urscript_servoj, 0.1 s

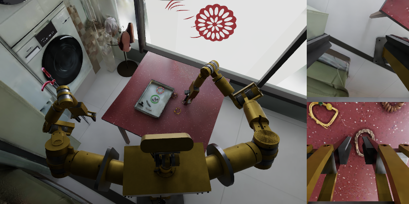R joints -30 63 51 -71 56 105 -41, 496 -227 34, 2 15 -99, 99 -14 0, 22. L joints 35 49 -63 -113 -77 135 -69, 346 485 91, -2 -1 -100, 1 -100 1, 91. Camera -160 41 1217, 49 -1 -87, -4 -100 -1
servoj([-0.5245, 1.1009, 0.8949, -1.2383, 0.9703, 1.8348, -0.7146]) # right
rq_move(194) # right
servoj([0.6031, 0.8632, -1.1039, -1.9727, -1.3457, 2.3628, -1.2035]) # left
rq_move(0) # left

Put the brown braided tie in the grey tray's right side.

servoj([-0.5466, 1.1021, 0.8873, -1.2356, 0.9582, 1.8115, -0.7144]) # right
rq_move(189) # right
